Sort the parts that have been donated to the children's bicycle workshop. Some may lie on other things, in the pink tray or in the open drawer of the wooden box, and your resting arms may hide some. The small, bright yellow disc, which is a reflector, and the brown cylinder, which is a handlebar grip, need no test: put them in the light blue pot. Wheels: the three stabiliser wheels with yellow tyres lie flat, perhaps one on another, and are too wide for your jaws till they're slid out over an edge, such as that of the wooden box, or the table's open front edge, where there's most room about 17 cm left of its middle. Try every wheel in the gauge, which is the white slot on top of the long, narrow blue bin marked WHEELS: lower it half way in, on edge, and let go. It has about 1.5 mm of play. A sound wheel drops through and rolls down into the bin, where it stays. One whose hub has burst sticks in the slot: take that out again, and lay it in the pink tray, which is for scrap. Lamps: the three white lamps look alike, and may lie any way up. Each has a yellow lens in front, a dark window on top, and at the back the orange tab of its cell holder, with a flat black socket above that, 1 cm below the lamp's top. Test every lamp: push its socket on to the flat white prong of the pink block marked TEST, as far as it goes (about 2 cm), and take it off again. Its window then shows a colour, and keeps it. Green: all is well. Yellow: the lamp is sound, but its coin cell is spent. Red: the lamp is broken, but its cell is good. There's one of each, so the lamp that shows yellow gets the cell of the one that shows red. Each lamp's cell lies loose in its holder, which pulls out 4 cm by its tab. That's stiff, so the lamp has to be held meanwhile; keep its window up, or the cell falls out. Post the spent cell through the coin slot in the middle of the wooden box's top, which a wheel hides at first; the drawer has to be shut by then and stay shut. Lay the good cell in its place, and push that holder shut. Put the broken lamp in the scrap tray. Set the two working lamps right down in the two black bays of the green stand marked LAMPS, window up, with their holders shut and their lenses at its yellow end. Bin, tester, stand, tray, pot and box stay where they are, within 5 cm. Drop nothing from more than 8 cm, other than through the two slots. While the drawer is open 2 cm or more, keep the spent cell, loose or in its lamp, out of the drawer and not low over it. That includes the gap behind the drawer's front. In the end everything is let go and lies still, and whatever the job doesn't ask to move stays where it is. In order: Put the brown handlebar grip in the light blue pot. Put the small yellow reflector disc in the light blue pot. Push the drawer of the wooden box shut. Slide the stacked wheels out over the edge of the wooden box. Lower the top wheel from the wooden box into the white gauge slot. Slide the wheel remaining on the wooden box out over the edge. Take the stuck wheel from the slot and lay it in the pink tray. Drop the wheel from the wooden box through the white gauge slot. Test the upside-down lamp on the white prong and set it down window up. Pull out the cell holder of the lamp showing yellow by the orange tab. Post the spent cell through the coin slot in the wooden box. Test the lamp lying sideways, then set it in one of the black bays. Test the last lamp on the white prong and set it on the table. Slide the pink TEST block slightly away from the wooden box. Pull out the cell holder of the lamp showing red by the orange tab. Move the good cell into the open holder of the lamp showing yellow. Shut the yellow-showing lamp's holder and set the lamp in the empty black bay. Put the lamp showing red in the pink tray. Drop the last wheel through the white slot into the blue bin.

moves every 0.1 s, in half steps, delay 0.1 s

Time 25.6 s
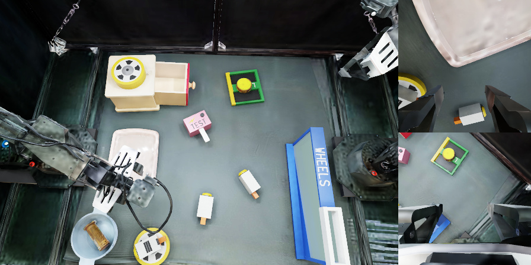C569 R584621344473591531425500434064 L458667282526596501539489592047

L541516548503480499500
L541514548503482499505
L548514553504480498505
L556514565502474497500
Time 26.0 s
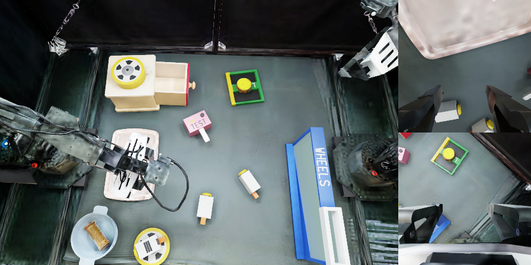C569 R584621344473591531425500434064 L466668291530595505527487596050

L541516548503480499500
L541516548503480499500
L548516553501478498500
L555516564500474496500
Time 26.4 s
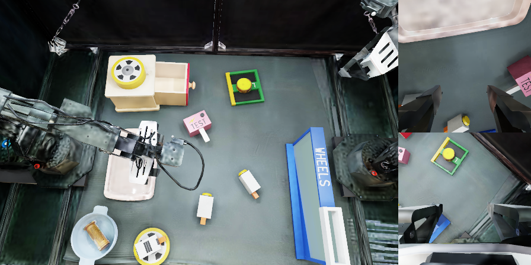C569 R584621344473591531425500434064 L474668300533594509513486598051

L541514548501480498500
L541516548501480498500
L548516553501478498500
L556516565502474497500
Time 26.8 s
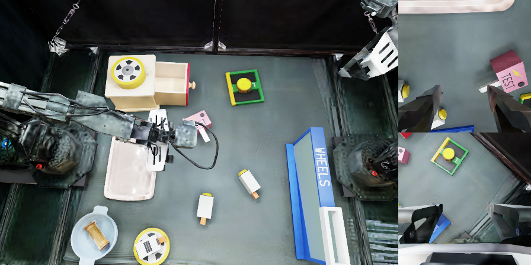C569 R584621344473591531425500434064 L482668309536593513500486599051

L540516550501480498500
L539516547501482498505
L548516553501480498505
L555516567500474496500
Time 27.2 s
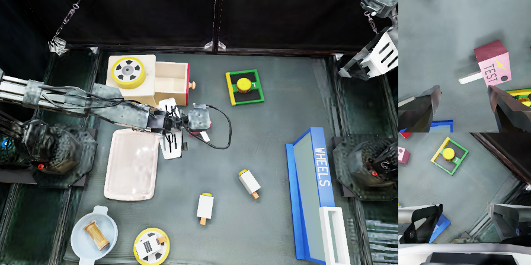C569 R584621344473591531425500434064 L490668317537591518486486598054

L540516550501480498500
L540514550501480498500
L547514554500478496500
L554514566500474496500
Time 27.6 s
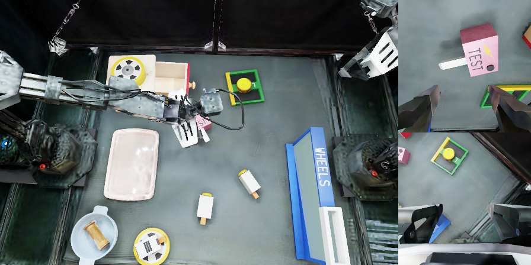C569 R584621344473591531425500434064 L498668326539589523472487595056

L539514552499482497500
L540514550501482498500
L547514554500478496500
L554514566500474496500
